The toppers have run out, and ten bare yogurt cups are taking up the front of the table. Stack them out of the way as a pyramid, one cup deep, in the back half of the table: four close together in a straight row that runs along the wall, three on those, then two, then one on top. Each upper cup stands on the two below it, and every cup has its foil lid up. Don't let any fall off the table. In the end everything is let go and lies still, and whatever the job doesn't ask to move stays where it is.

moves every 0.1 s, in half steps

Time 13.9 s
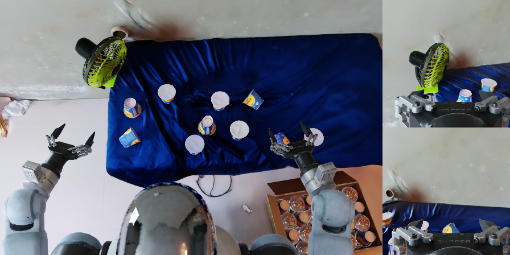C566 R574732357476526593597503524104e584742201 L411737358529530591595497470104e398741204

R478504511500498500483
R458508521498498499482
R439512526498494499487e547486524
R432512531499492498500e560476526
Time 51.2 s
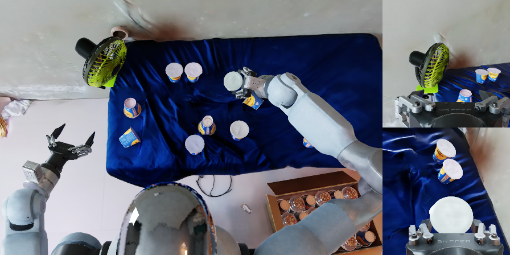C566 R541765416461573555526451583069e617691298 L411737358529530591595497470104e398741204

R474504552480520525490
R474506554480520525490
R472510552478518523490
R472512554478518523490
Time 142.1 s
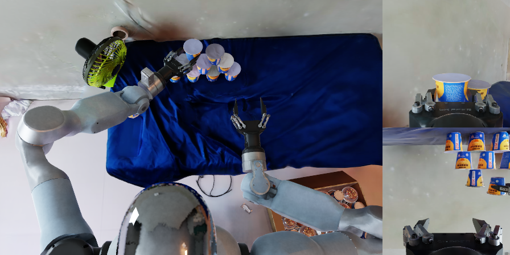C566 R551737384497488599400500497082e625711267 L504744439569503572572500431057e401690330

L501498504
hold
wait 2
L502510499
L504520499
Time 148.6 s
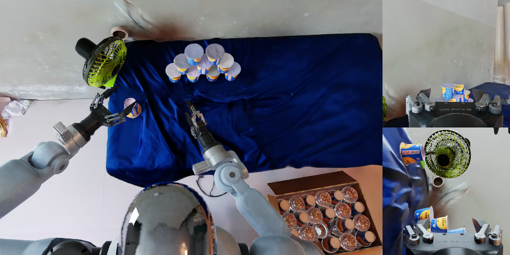C566 R496756385454506588506401510082e588757247 L450722380569502572572500431081e352681259

R472516504480494531500
R471516502480494531500
R474518504477494530500
R471518502477494528500
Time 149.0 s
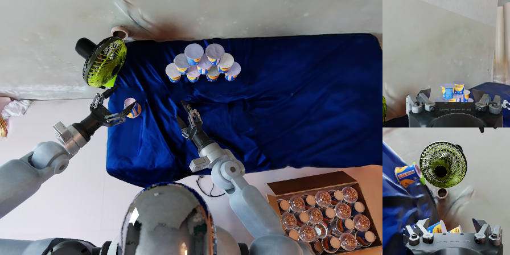C566 R489759384447509585528408527082e581760247 L450722380569502572572500431081e352681259

R472518504477496528500
R470516503477496528500
R470516503477494528500
R470514505475494528500
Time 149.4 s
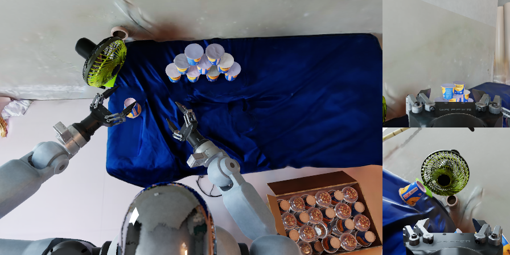C566 R482762384441512580545422544082e575763247 L450722380569502572572500431081e352681259

R471516507475496528500
R468516505476498526500
R466520504474496524500
R466520506472496527500e486504523
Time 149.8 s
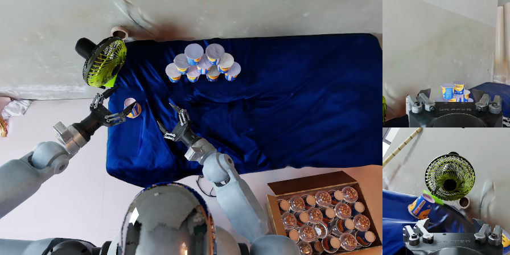C566 R474765384436514576557443559082e567765249 L450722380569502572572500431081e352681259

R467520508472498527500e491502526
R461524503473496522500
R455524503473496522500
R458526506471498523500
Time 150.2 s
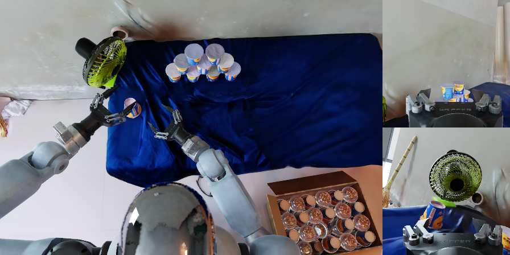C566 R465770384432517571564468570082e563766253 L450722380569502572572500431081e352681259

R459530510471498523500e487502533
R462528511475498520500e501498539
R471524507484498511500
R475518507488498508500
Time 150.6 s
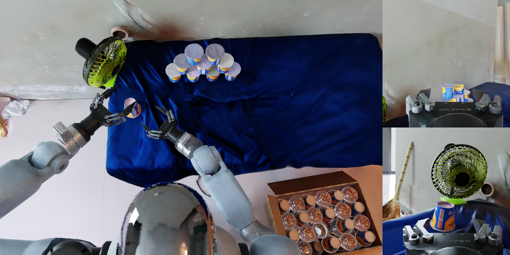C566 R458774386428519567566488574082e560766258 L450722380569502572572500431081e352681259

R478518509490498507500e507496529
R482516510492500507500e516494533
R485518506492498502500
R487512504494498502500
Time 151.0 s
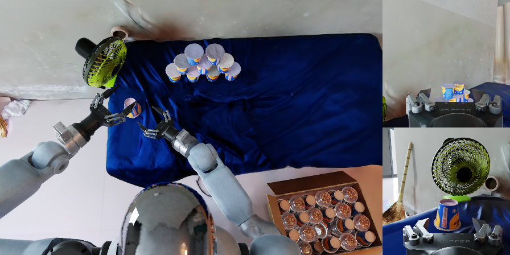C566 R455777387427520566566495575082e561766263 L450722380569502572572500431081e352681259

R489508505495500504500
R487510504495500504500e516492525
R489510505495500504500e522490531
R491510505
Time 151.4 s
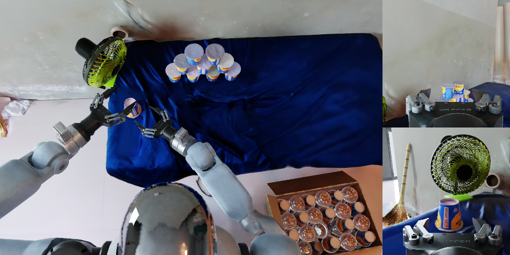C566 R453779388427520565566500575082e562765266 L450722380569502572572500431081e352681259

R494506502
hold
hold
hold
R478504517
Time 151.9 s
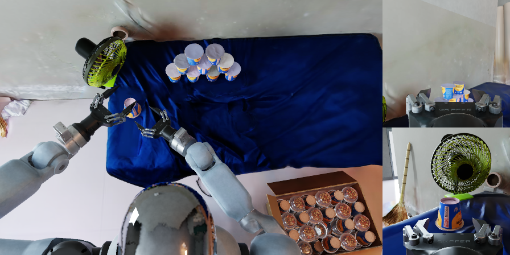C566 R452779389427520565566500575082e562764268 L450722380569502572572500431081e352681259

R462510532498498501500
R462512532
R483510520e505488538
R483510513e513486538
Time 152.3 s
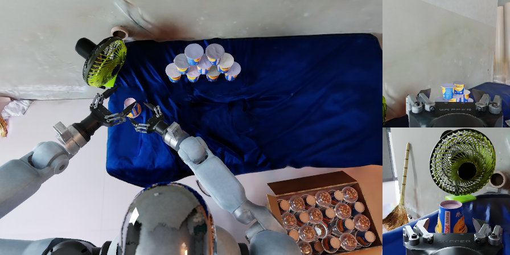C566 R446781394426520564566501575082e558763275 L450722380569502572572500431081e352681259

R482508516
R480506516
R485506513
R489506512e509488531
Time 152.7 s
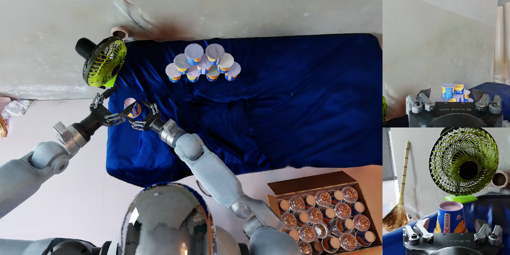C566 R442781397426520564566501575082e557762279 L450722380569502572572500431081e352681259

R488506510e516484533
R490506509
R490506507
R490504509
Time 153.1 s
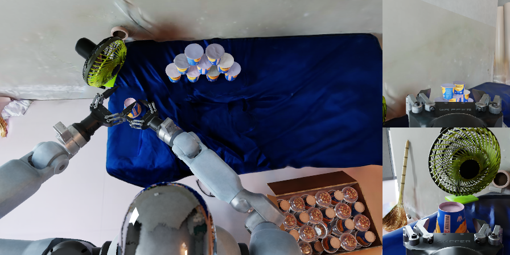C566 R440782399426521564566501575082e558760284 L450722380569502572572500431081e352681259

R495502506e508490519
Re512492513
hold
hold
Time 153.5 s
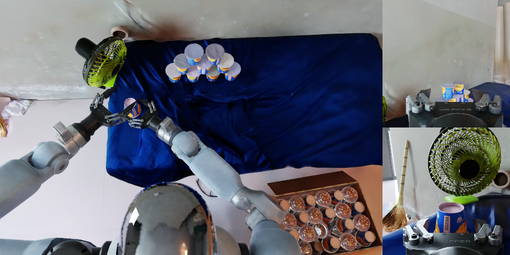C566 R440782399426520564566501575082e558759286 L450722380569502572572500431081e352681259

hold
R500502500500500500460
R500502500500500500460
R500500500500500500460
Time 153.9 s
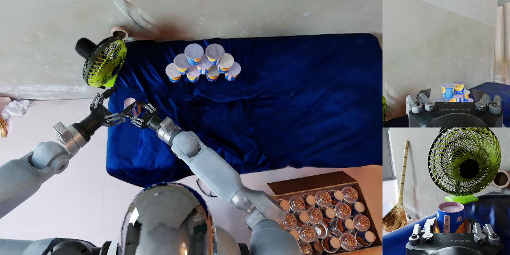C566 R440783399426520564566501575056e558759286 L450722380569502572572500431081e352681259

R500500500500500500473
R500500500500500500473
R499500498500500500473
R500476500
